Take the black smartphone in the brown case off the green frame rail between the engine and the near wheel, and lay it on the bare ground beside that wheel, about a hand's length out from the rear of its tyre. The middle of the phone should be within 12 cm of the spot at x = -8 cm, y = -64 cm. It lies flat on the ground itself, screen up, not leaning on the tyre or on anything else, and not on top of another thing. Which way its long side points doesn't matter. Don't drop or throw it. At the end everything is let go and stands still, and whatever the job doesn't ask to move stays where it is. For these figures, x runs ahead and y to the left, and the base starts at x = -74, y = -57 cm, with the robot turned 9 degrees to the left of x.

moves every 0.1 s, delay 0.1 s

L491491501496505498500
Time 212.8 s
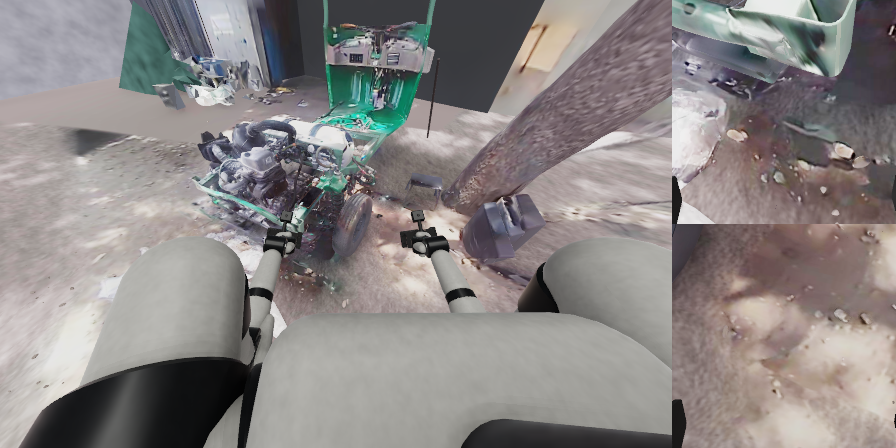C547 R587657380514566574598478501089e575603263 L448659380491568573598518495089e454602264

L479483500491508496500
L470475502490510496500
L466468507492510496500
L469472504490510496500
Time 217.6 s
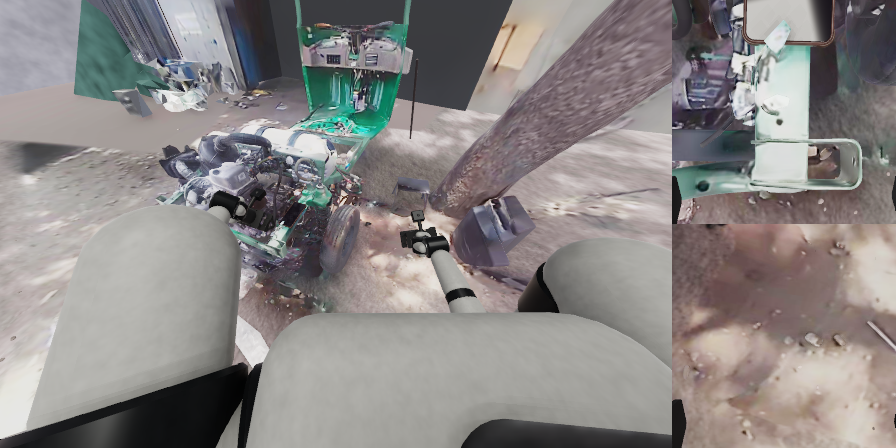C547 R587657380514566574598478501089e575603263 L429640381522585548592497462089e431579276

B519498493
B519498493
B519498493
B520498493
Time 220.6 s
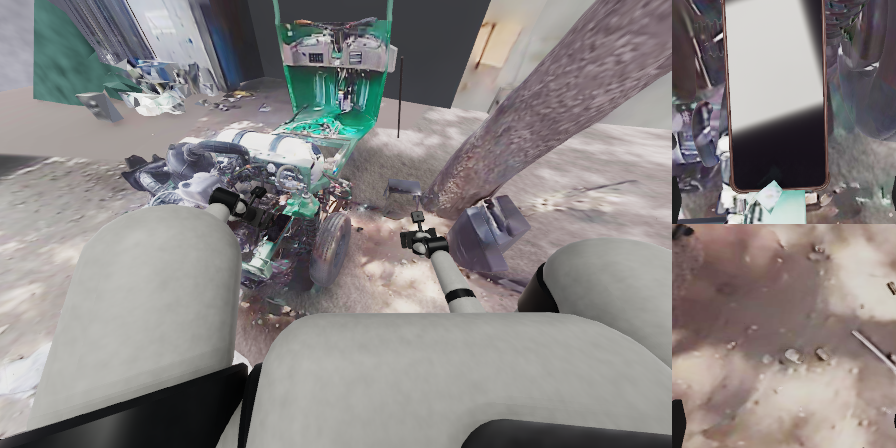C547 R587658380514566574598478501089e575603263 L430637380523585547592497462089e430579275

R500509501e501511500 L499498500e496507500
R500510500e500512500 L499498501e497507501
R500508500e500511500 L500497501e497506501
R500510500e500511500 L500498501e497506501
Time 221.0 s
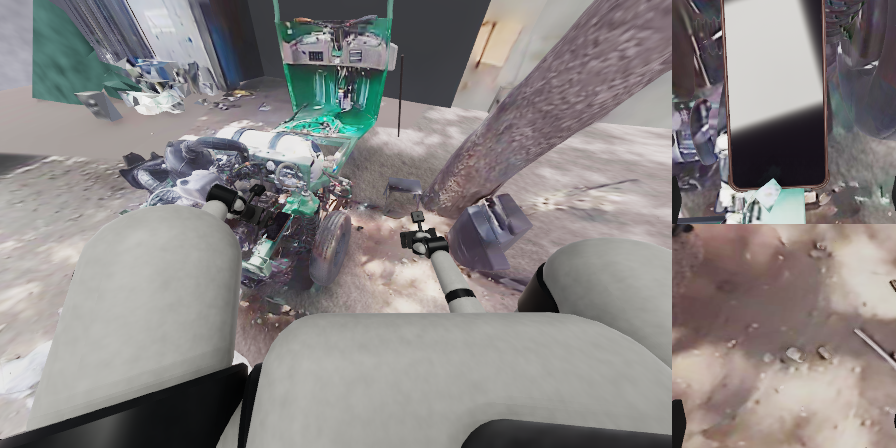C547 R587658380514566574598478501089e575603263 L430634380523585547592496462089e429578275

R501509501e501511500 Le497506501
R501510500e501512500 Le497507501
R500509500e501512500 Le497507501
R500510500e500512500 Le497507501
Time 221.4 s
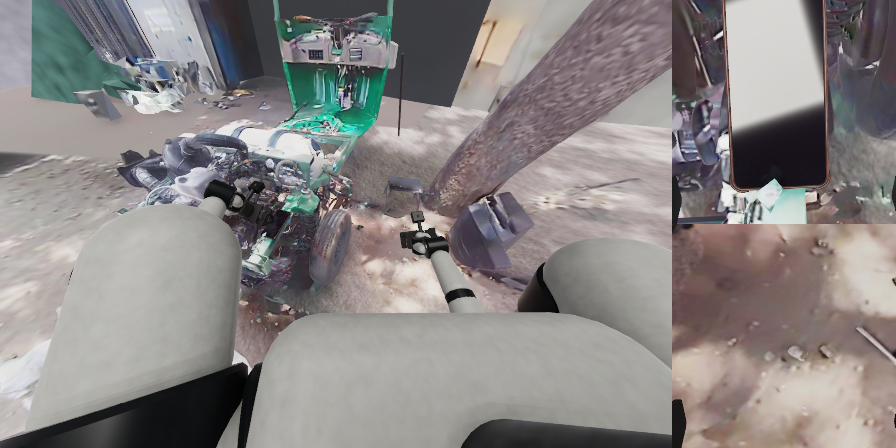C547 R587658380514566574598478501089e575603263 L430631381523585547592497462089e429577275

R500509500e500511500 Le497506501
R501509501e501511500 Le497506501
R501509501e501511500 Le497506501
R500510500e500512500 Le497507501
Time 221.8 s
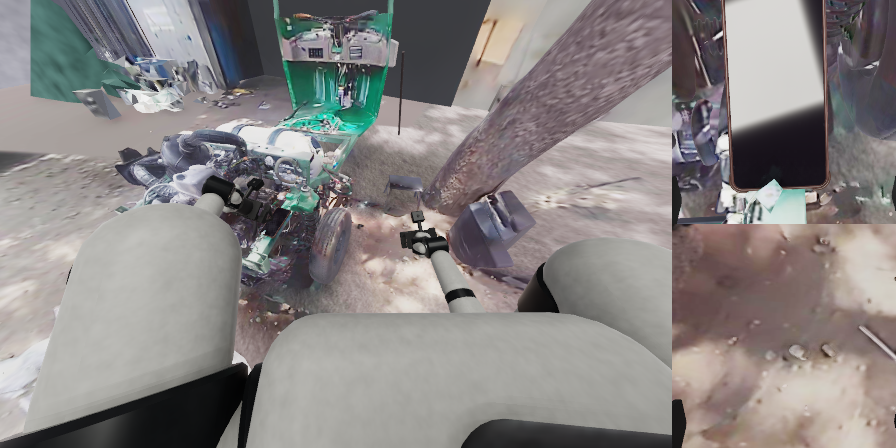C547 R587658380514566574598478501089e575603263 L430628381523585547592496462089e428576275

R500509500e501511500 Le497506501
R501510500e501511500 Le497507501
R500509500e501511500 Le497506501
R500510500e500511500 Le497506501
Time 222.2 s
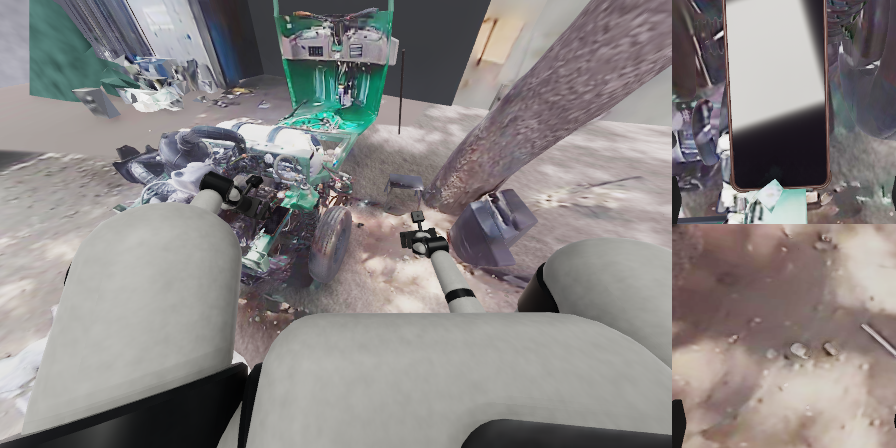C547 R587658380514566574598478501089e575603263 L430625381523585547592497462089e427575275

R500509500e500511500 Le497506501
R500510500e500511500 Le497506501
R501509500e501511500 Le497506501
R501510500e501512500 Le498507501
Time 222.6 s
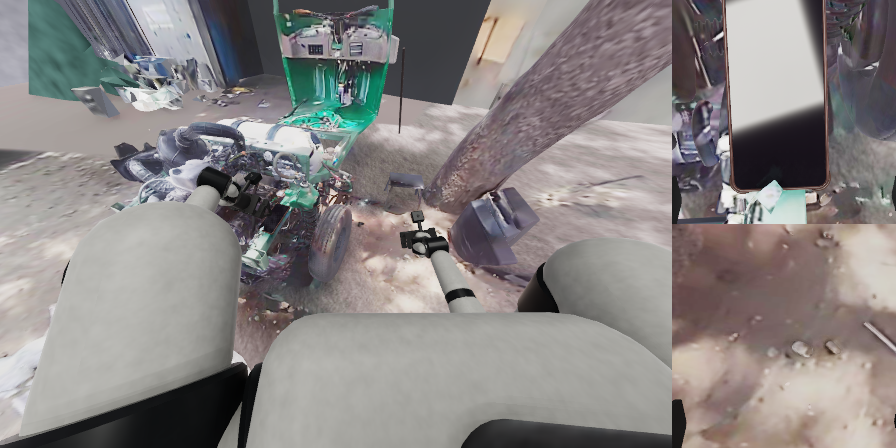C547 R587658380514566574598478501089e575603263 L430622381523585547592496462089e426574275

R500507500e501509500 Le498505501
R500506500e500508500 Le498504501
R500504501e500505500 Le499502501
R501503500e501505500 L500498500e499502501
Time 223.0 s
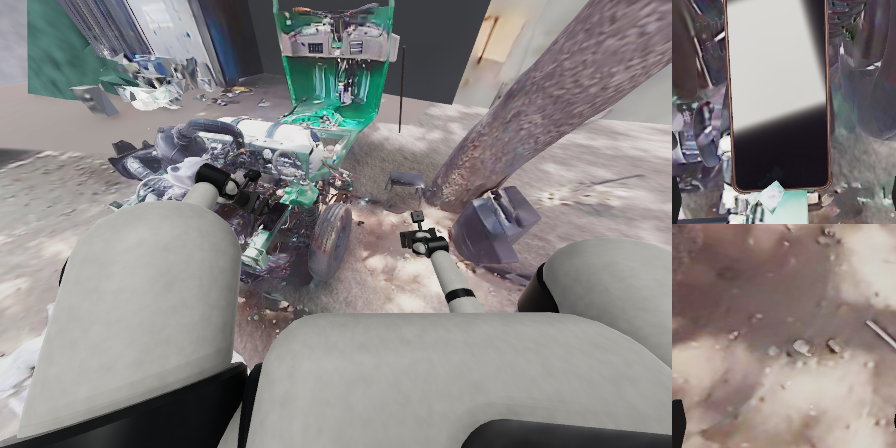C547 R587658380514566574598478501089e575603263 L430620381523585547592496462089e426573276

R501503500e501506500 Le498502501
R500504500e501507500 Le498503501
R500504501e500506500 Le499503501
R500503501e500505500 L500502499e499503501
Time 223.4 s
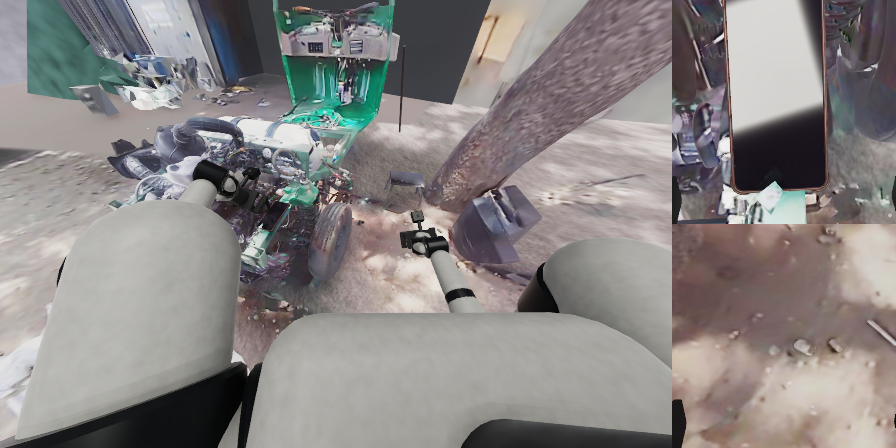C547 R587658380514566574598478501089e575603263 L430618381523585547592496462089e426572276

R500503500e501505500 Le499503501
R501504500e501506500 Le499503501
R501504500e501506500 Le499503501
R500505500e501506500 L498501500e499503501
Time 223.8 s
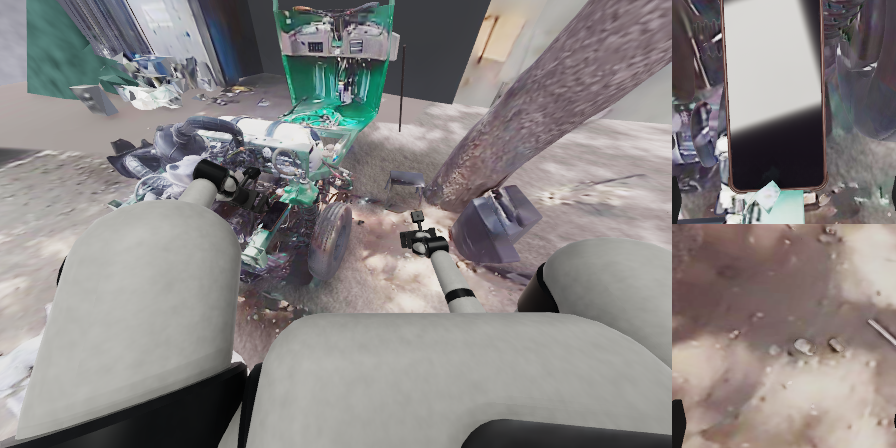C547 R587658380514566574598478501089e575603263 L430618380523585547592496462089e426572276

R500503500e500505500 Le499502501
R501503500e500505500 Le499501501
R501503500e501505500 Le499502501
R501503500e501506500 Le499502502
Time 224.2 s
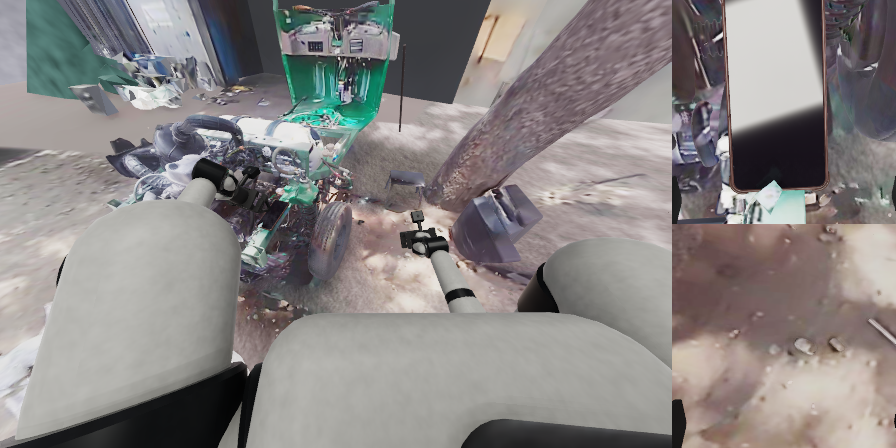C547 R587658380514566574598478501089e575603263 L430617380523585547592496462089e425572276

R501505500e501506500 Le499503501
R501503501e501505500 Le499503501
R500503500e501505500 Le499502501
R501504500e501506500 Le499503501
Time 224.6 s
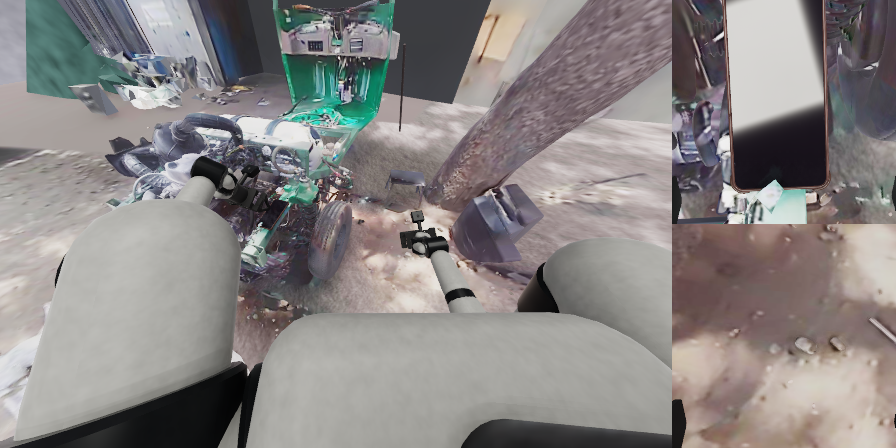C547 R587658380514566574598478501089e575604263 L430616380523585547592496462089e425572276

R500503500e501506500 Le499503501
R500503500e501505500 Le499502501
Re501502500 Le500500501
Re501501500 Le500499501
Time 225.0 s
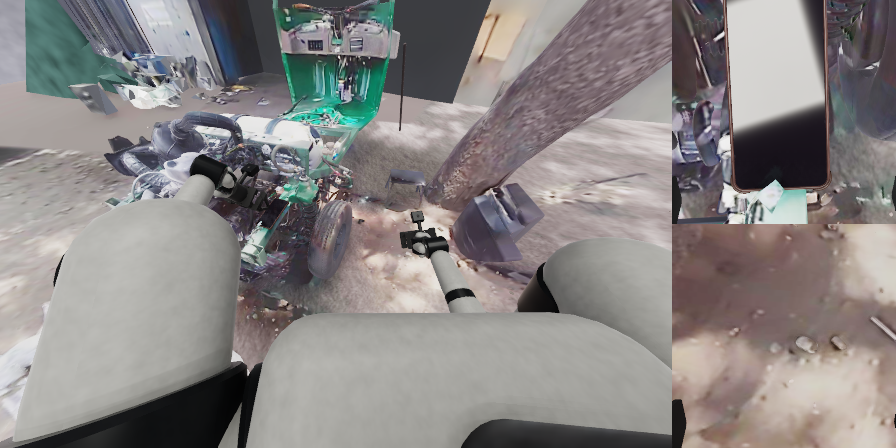C547 R587658380514566574598478501089e575603263 L430615380523585547592496462089e425571276

Re500501500 Le500499501
hold
hold
hold
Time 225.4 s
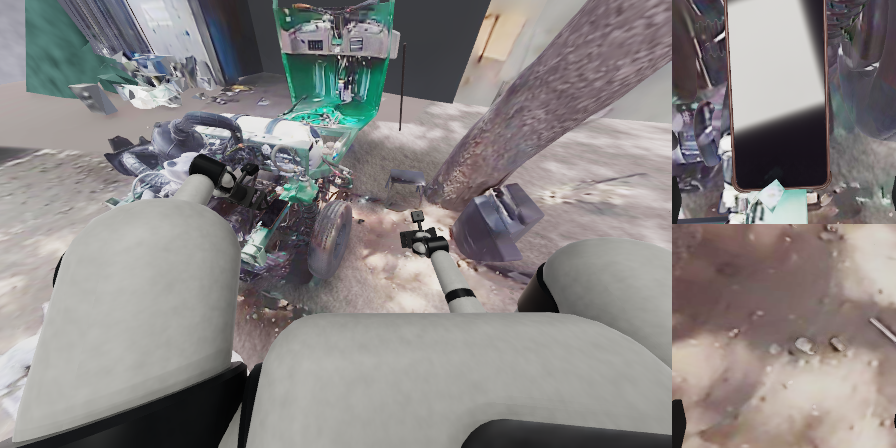C547 R587657380514566574598478501089e575603263 L430615381523585547592496462089e426571277

hold
L503512510499499500500
L507523520
L509518517
L512517517500499499500
L507521521
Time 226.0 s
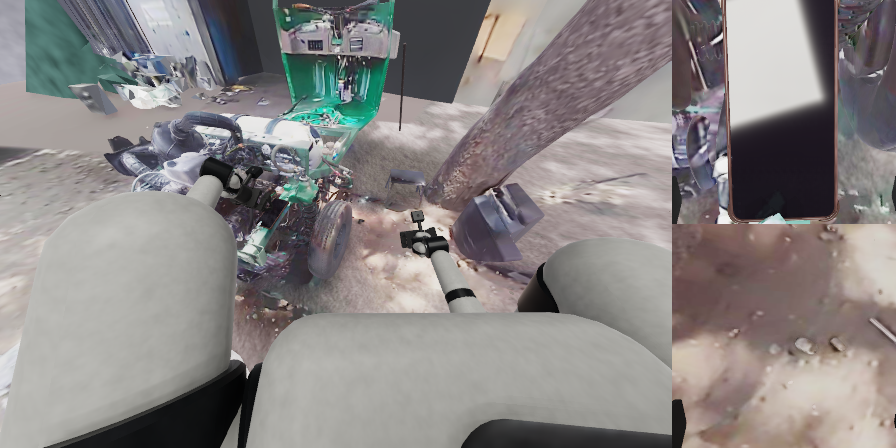C547 R587657380514566574598478501089e575603263 L431621386522586546593495464089e430570282

L508517518
L512516513
L506515512
L506515511501499501500
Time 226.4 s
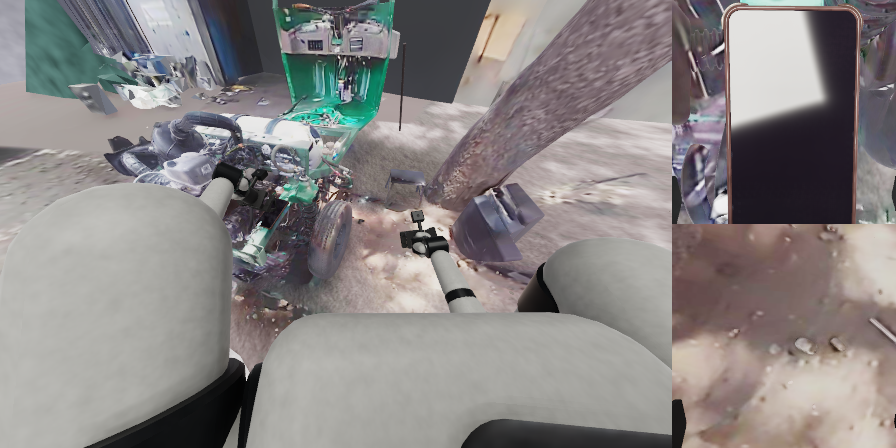C547 R587657380514566574598478501089e575603263 L432627392522586546594495465089e435570287

L506510506
L507508504
L503508504
L502511503
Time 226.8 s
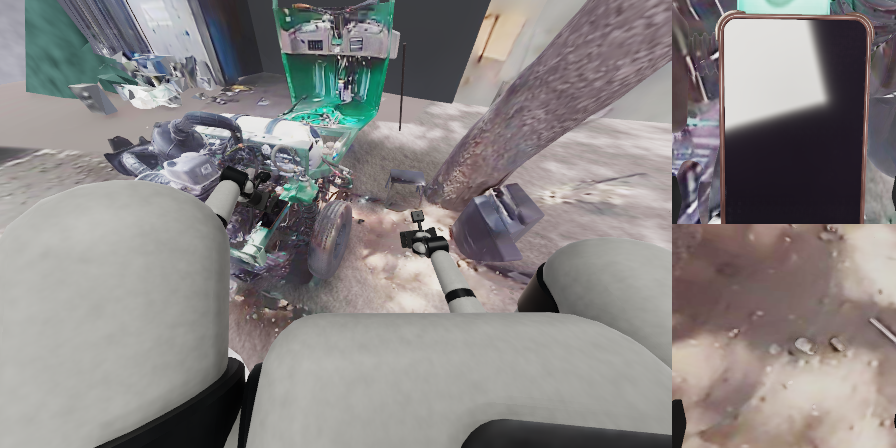C547 R587657380514566574598478501089e575603263 L433631393521586547594495466089e438571289

L503510503
L504508504
L504508504
L503508503
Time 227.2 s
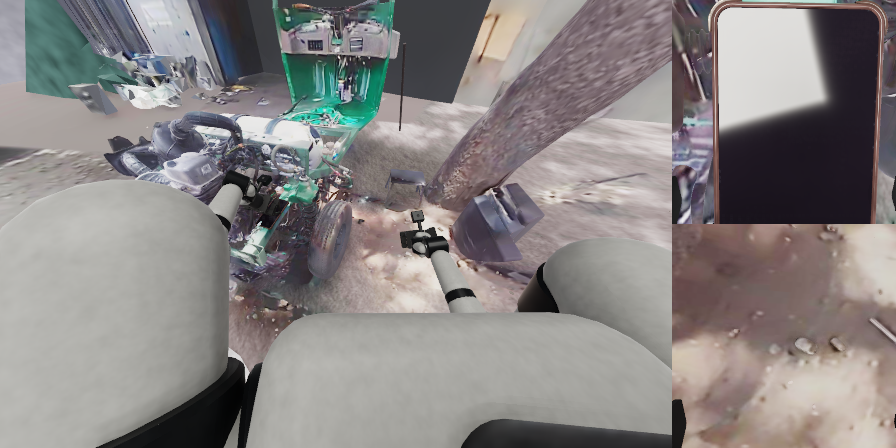C547 R587657380514566574598478501089e575603263 L434635394521586546594495466089e439571290

L502505503
L502502503
L502500503
L503500502
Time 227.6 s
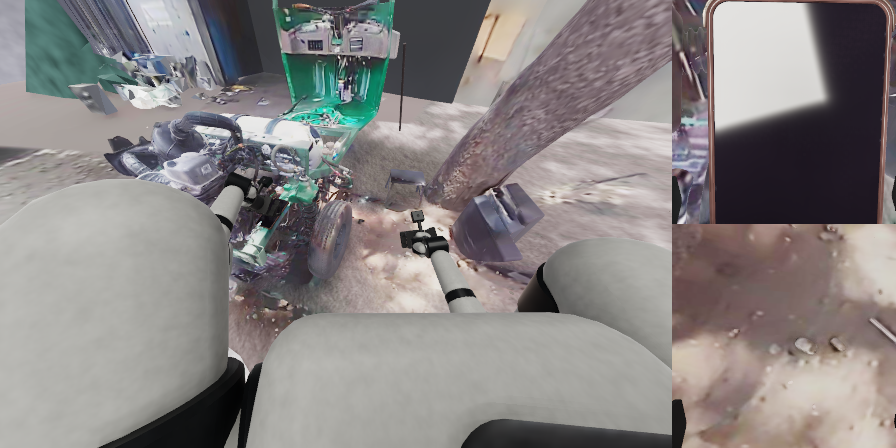C547 R587657380514566574598478501089e575603263 L434635394521586546594495466089e440571290

L503501502
L502503501
L502502500
hold
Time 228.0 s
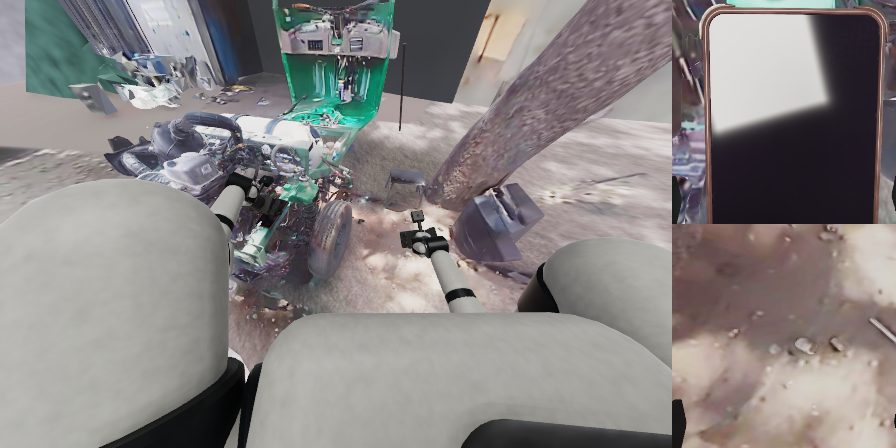C547 R587657380514566574598478501089e575603263 L435635394521586547594496465089e440571290

hold
L498502499
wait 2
L501503500
L502506500
L503507501
L503505501
L502502501
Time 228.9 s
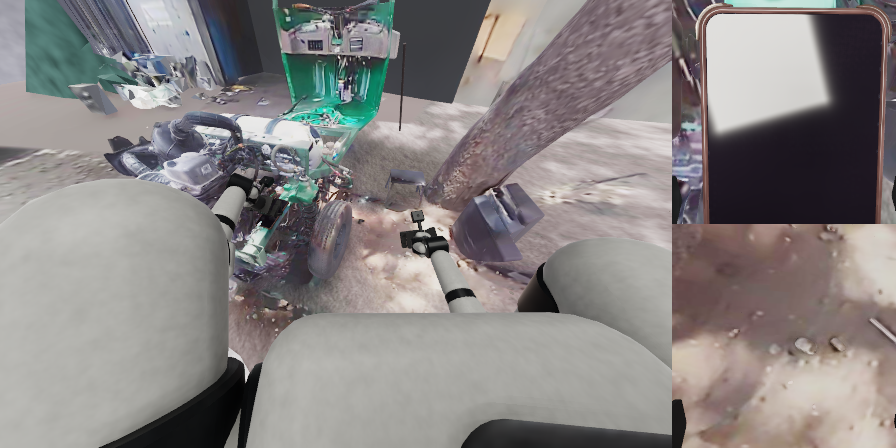C547 R587657380514566574598478501089e575603263 L435637395521586547594496466089e441571291

hold
hold
L501502500
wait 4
L500501500500500500460
L500501500500500500460
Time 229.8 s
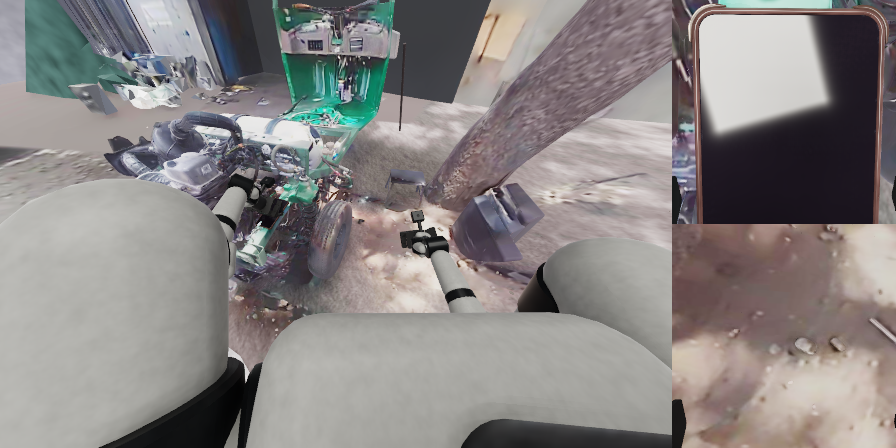C547 R587657380514566574598478501089e575603263 L435637395521586547594496465075e441572291

L500501500500500500460
L499501500500500500460
L500501500500500500460
L500501500499500500460
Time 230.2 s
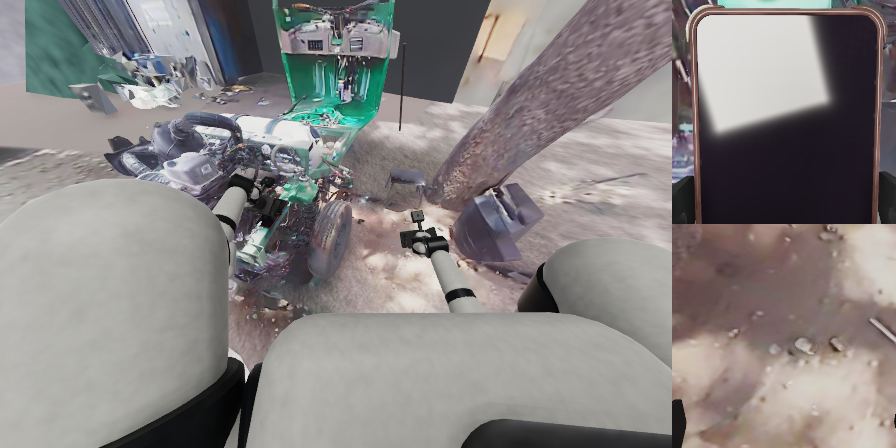C547 R587657380514566574598478501089e575603263 L435637395521586547594496465074e441572290

L500497499503500498490
L500493498507500497490
L506494494506500497490
L506495492504499499490
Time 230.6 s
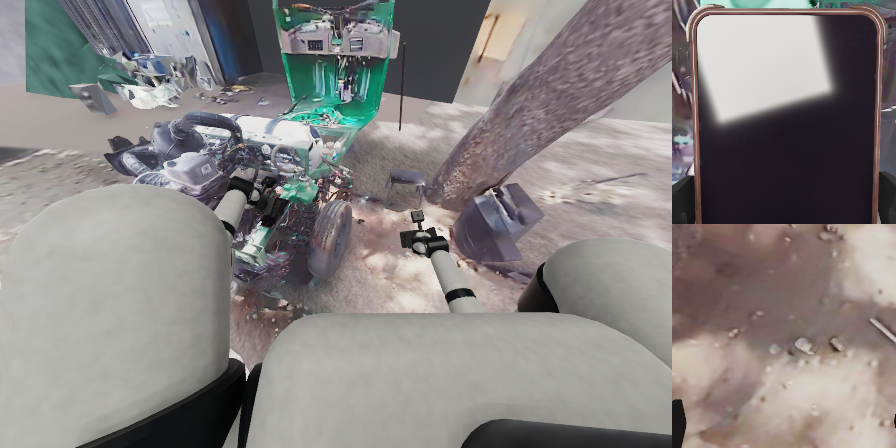C547 R587657380514566574598478501089e575603263 L437636394523582552593496464074e440576287

L518497489
L525497487
L529498485
L531498484
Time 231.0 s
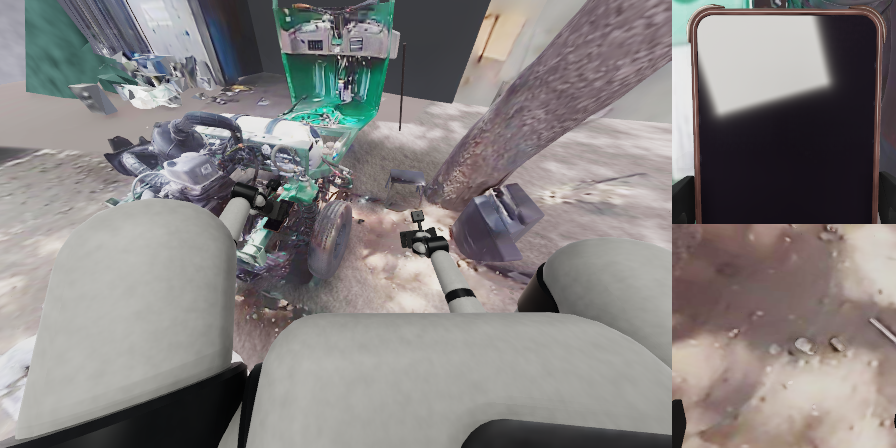C547 R587657380514566574598478501089e575603263 L446635389523581553594496465074e439583281

L531498485
L532499485498501500490
L536499485498502500490
L538499484498502500490
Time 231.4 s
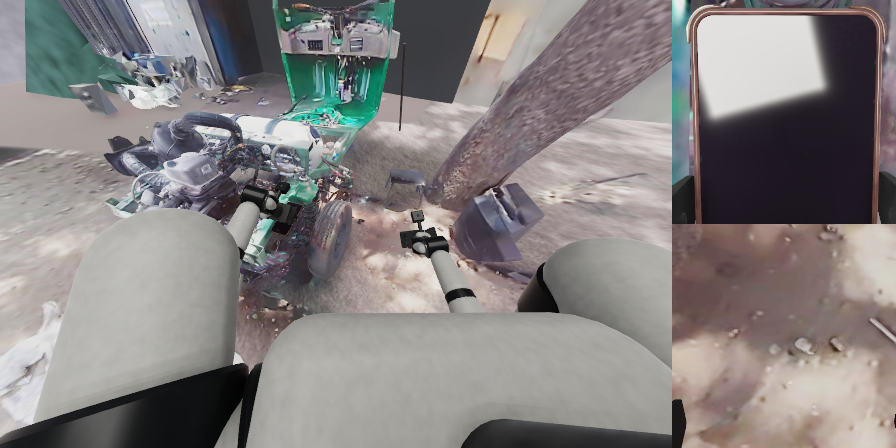C547 R587657380514566574598478501089e575603263 L456635383521583552594498466074e441588277

L527498490
L525499490498502500490
L530499487497502501490
L537497486498502501490
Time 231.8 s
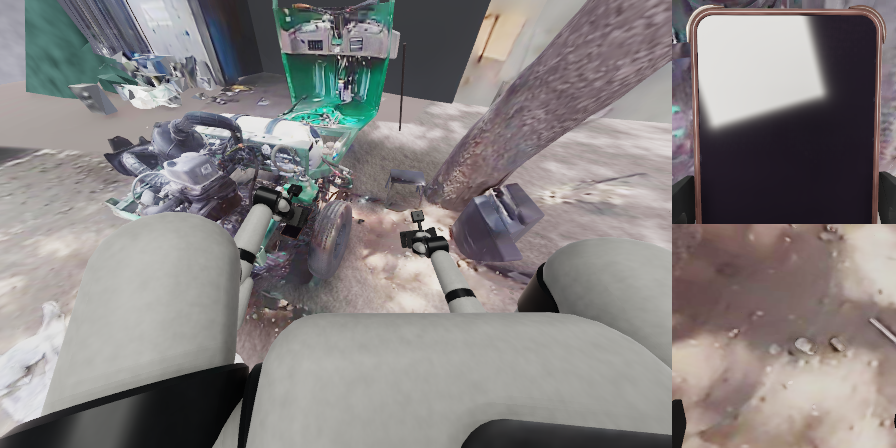C547 R587657380514566574598478501089e575603263 L466634379520584550593498464074e445591276

L529497491
L525499489498502500490
L527499486
L535496486498502501490
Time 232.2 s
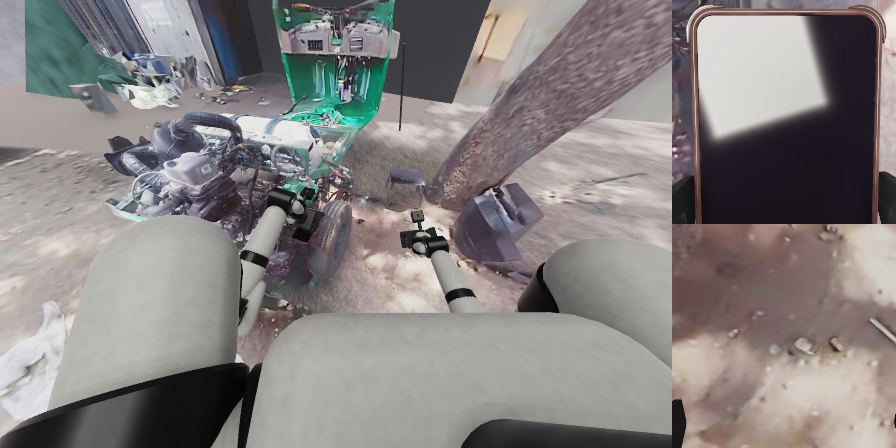C547 R587657380514566574598478501089e575603263 L477634374520586547593499463074e450594275

L529496491e509503502
L524498490499501500490
L527499487498501501490
L535497485498502501490
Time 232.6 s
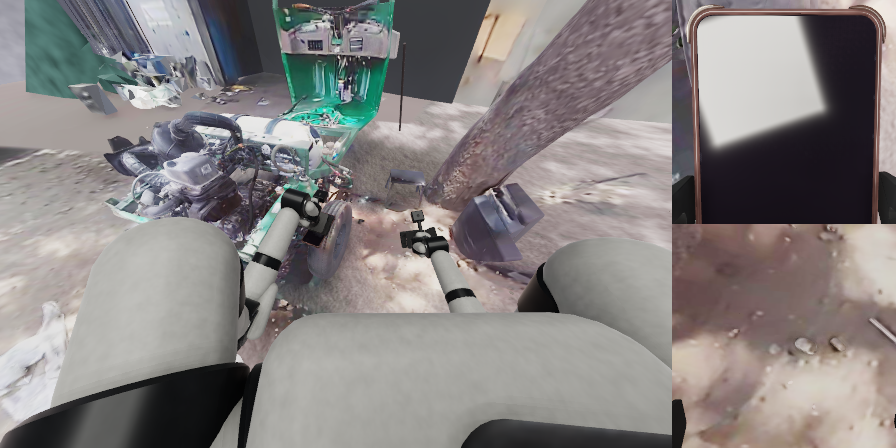C547 R587657380514566574598478501089e575603263 L488634370519587545592499461074e455596275

L529497489498502499490
L524498490498501500490
L526500488498501502490
L536500485498502501490
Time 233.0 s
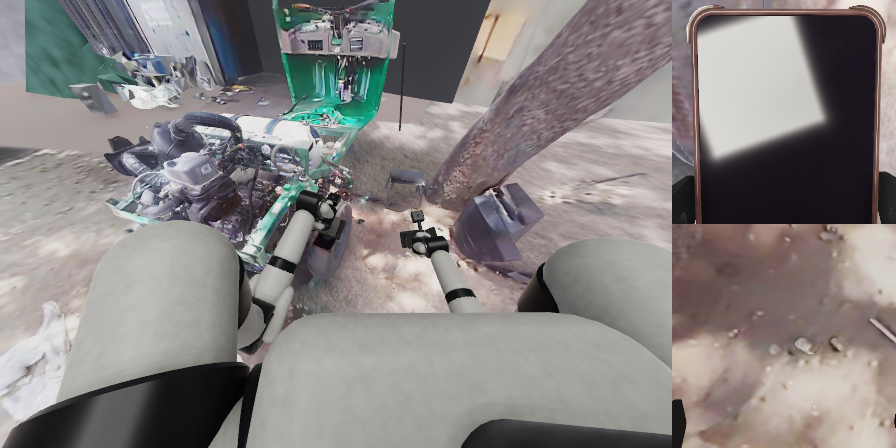C547 R587657380514566574598478501089e575603263 L499634365519589542592500460074e462598275

L528500488498502499490
L523504490498502500490
L525508488497502502490
L534509484496503502490
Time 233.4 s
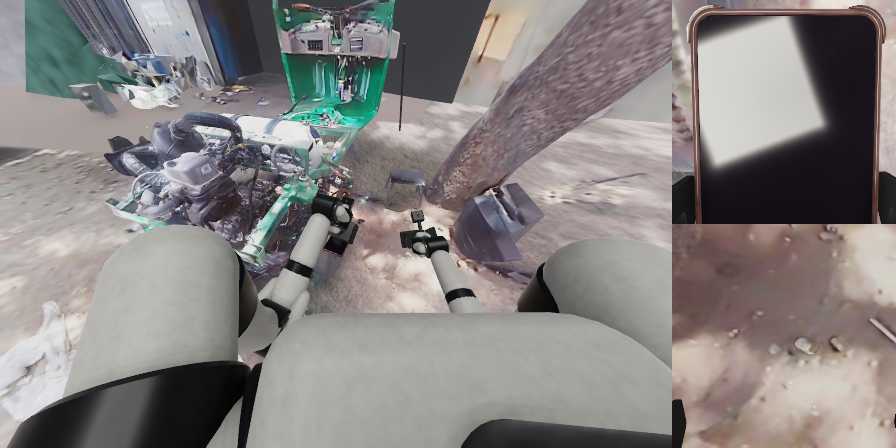C547 R587657380514566574598478501089e575603263 L509636361517590540591501458074e469600274

L526504488497502500490
L521509490497501500490
L524516488497502501490
L530518487497502501490
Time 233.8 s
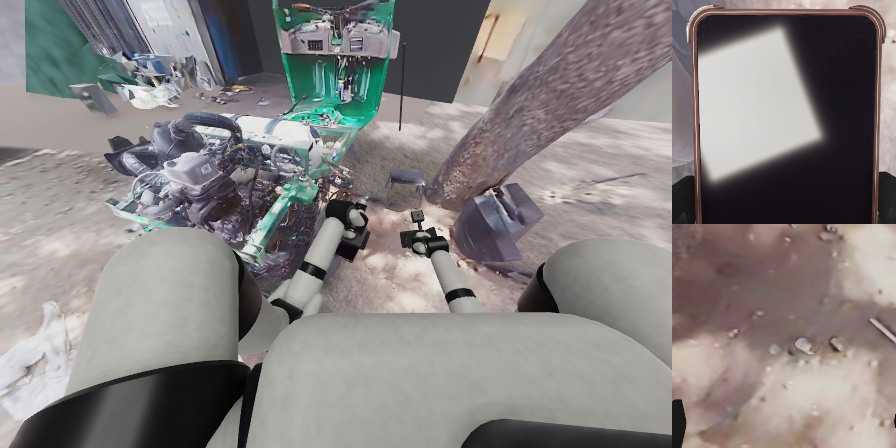C547 R587657380514566574598478501089e575603263 L519641356517592534590500456074e475601274

L522512490
L517514494
L518521494e517506488
L524527491e521506486
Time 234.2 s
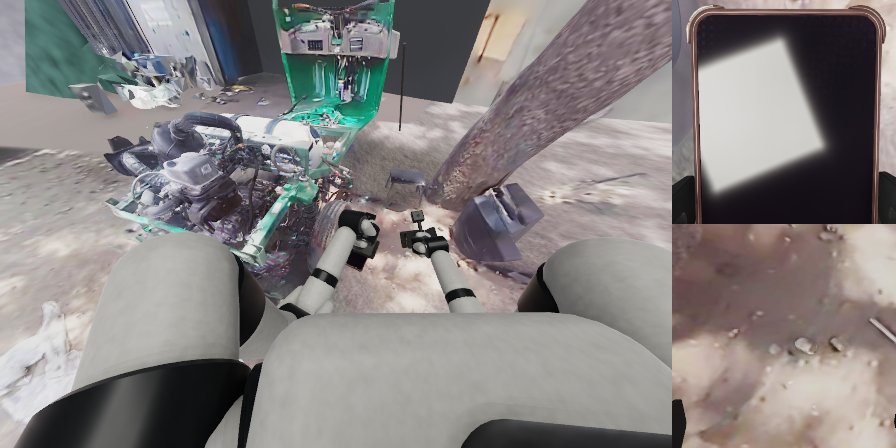C547 R587657380514566574598478501089e575603263 L525648353514593534590503456074e480602271

L521519489498502497490
L515520493
L512526496
L514530496e515503491
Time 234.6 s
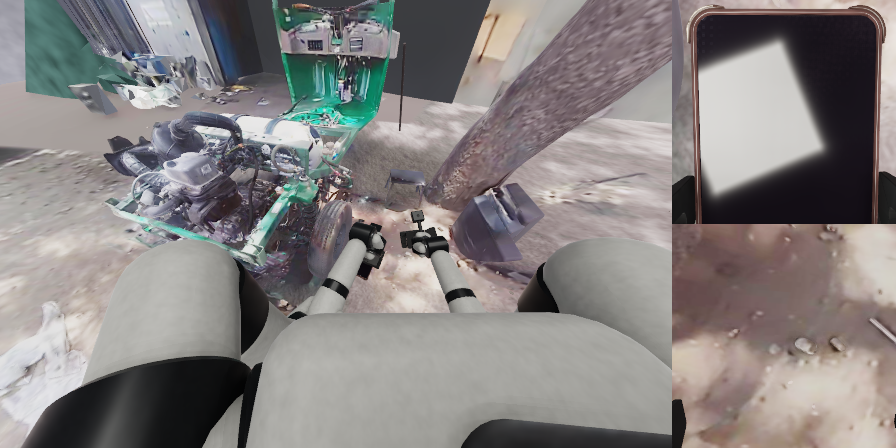C547 R587657380514566574598478501089e575603263 L532659350516593533589500455074e485603268

L511520495e515503491
L512521495
L510527499
L508529501
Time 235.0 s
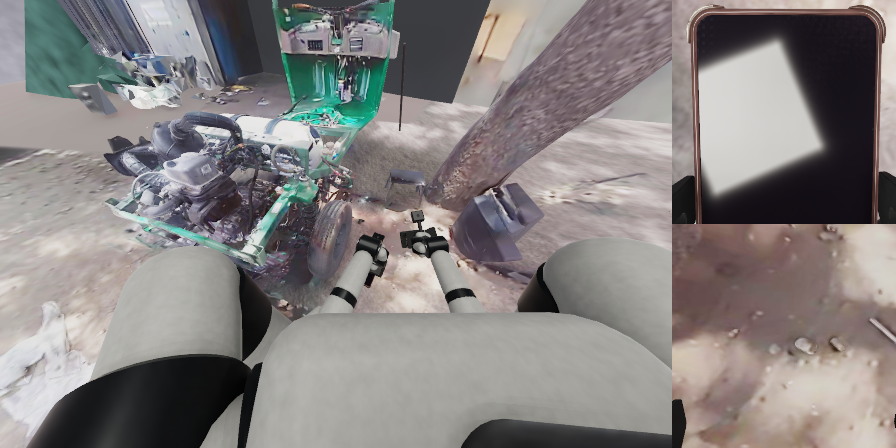C547 R587657380514566574598478501089e575603263 L536670347517593532589500454074e489604266

L504521499
L505515501
L505513504e510499500
L504513504e510499500
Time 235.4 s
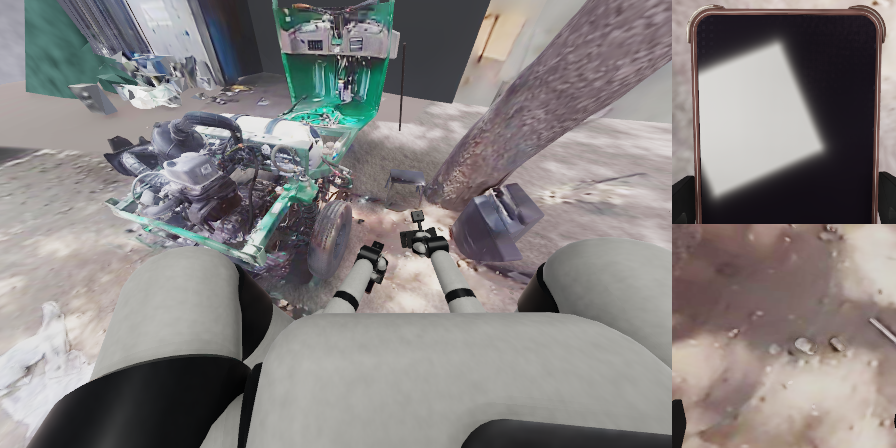C547 R587657380514566574598478501089e575603263 L536680347516593532588501453074e491603267

L505511501
L507509499
L504507500
L502506502
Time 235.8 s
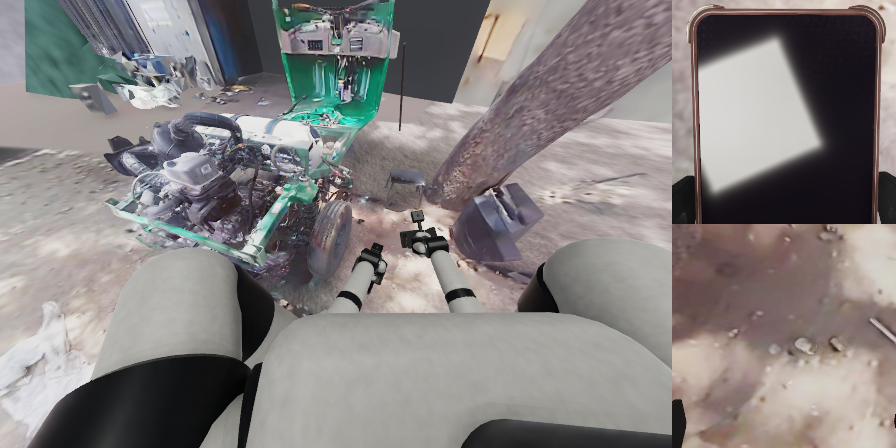C547 R587657380514566574598478501089e575603263 L537684347517593532588500453074e493602268

L503505502
L504505502
L504505502
L503502503
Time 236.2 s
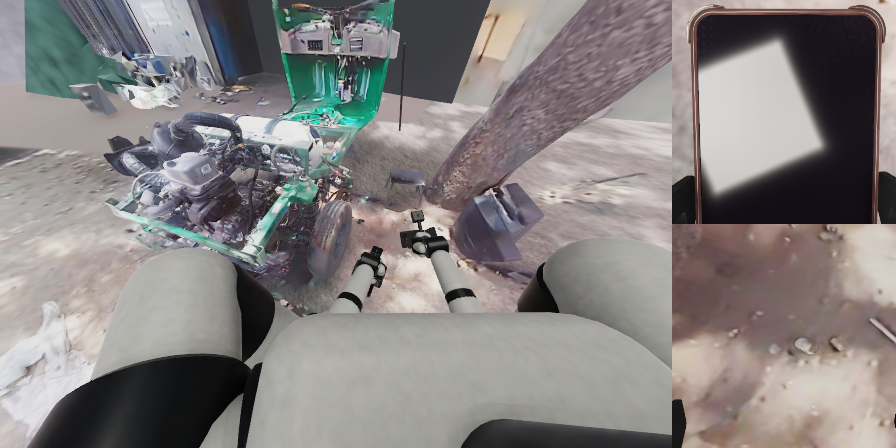C547 R587657380514566574598478501089e575603263 L537688346517593531589500454074e494602268

L502498505
L502496506e504501499
L502495507e504501499
L503495505
